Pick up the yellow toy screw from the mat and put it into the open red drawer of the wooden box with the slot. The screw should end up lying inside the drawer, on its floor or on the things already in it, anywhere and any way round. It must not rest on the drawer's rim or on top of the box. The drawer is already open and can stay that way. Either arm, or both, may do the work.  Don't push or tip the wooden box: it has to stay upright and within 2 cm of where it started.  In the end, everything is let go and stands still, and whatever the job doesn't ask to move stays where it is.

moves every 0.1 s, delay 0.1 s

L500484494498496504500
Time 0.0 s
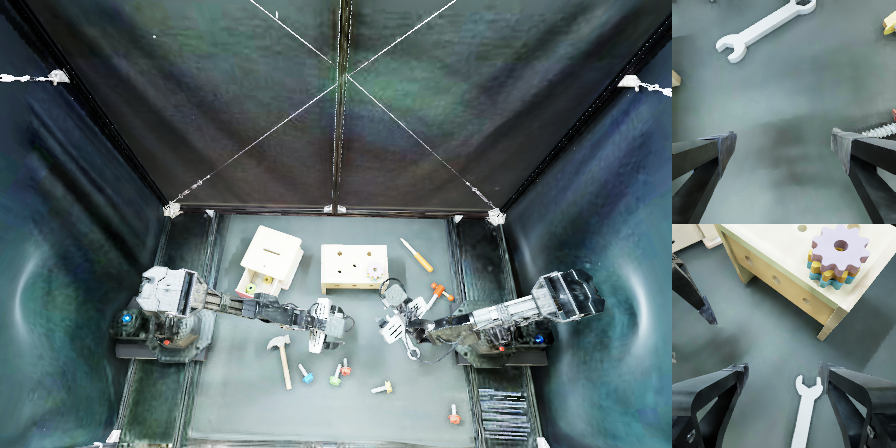C564 R544782319461580545422498437064 L515795306572570498515486598063

L499469488496492509500
L502451473495490511492
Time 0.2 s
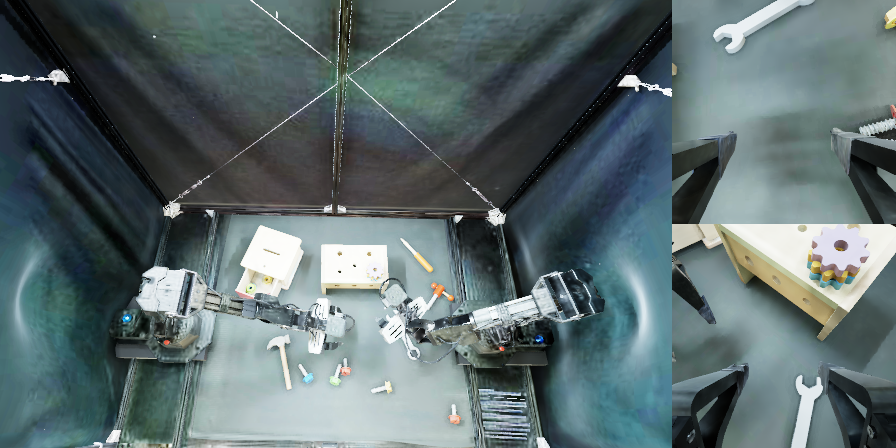C564 R544782319461580545422498437064 L513795306568574499512490599063

L504441462494488511492
L504450458495488509491
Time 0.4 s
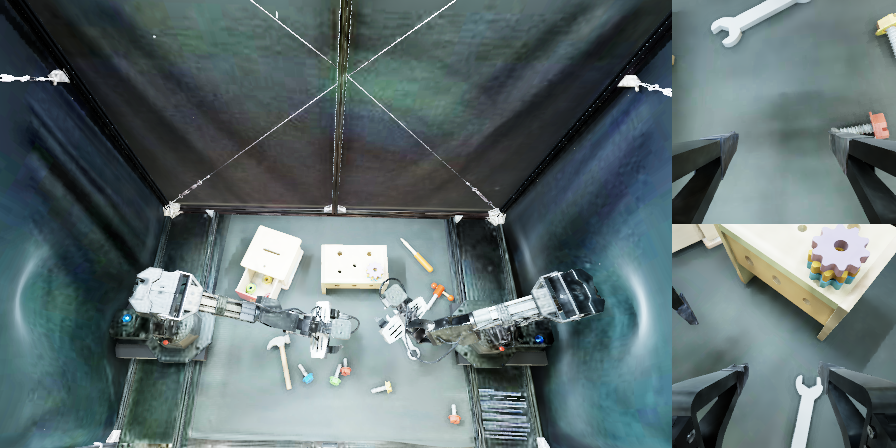C564 R544782319461580545422498437064 L512789301561580501506494600058

L505461458496490507495
L506470460496491506500
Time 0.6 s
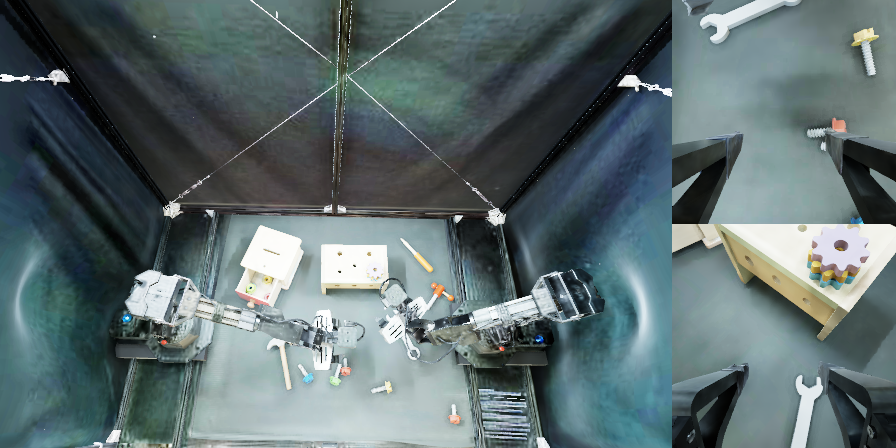C564 R544782319461580545422498437064 L512782293555584503499498600053

L506480474498493504500
L506488473499493504494
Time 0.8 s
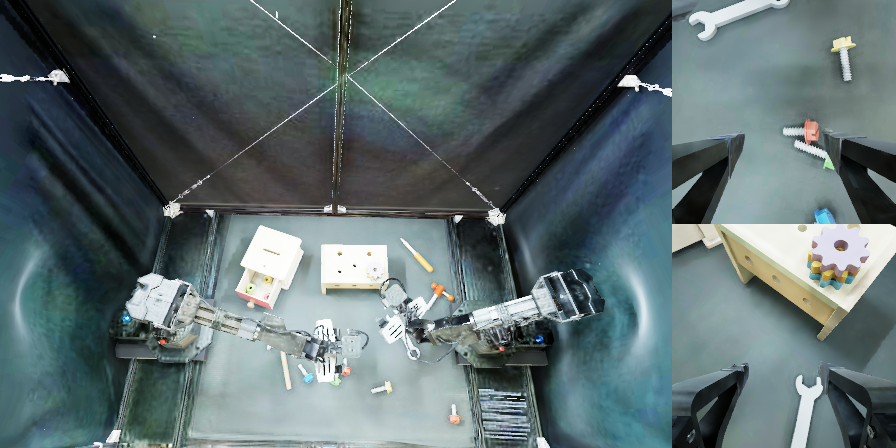C564 R544782319461580545422498437064 L512778286551586503494500600052

L507492472499491504494
L507494469499492504500
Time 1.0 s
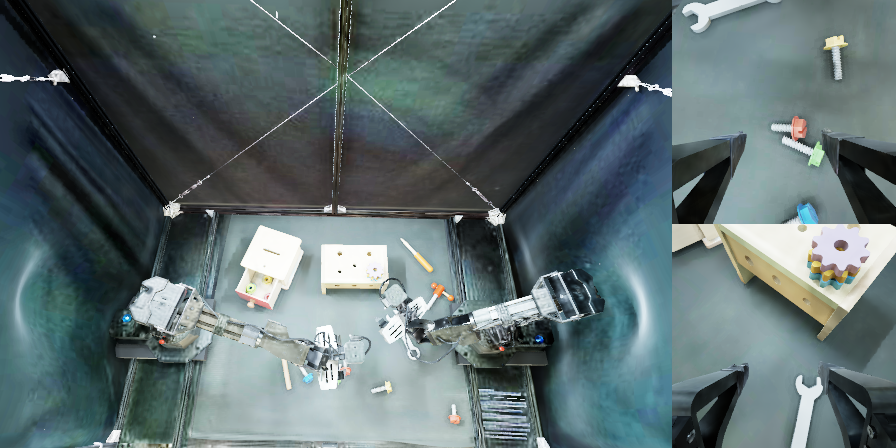C564 R544782319461580545422498437064 L512778282547588505489500599048

L507494472499493503500
L507493484500496501500
